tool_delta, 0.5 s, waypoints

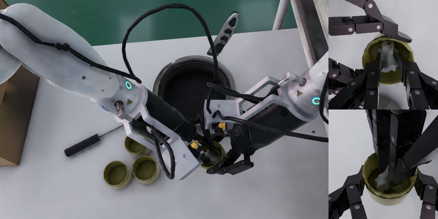R 10 607 188, -58 81 -10, 2 14 99, 61. L 8 598 191, 52 85 -12, -78 41 -48, 21. Camera 701, -14 88 46, 99 15 0

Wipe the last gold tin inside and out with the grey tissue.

R499500500500500500489 L501503458500500499490
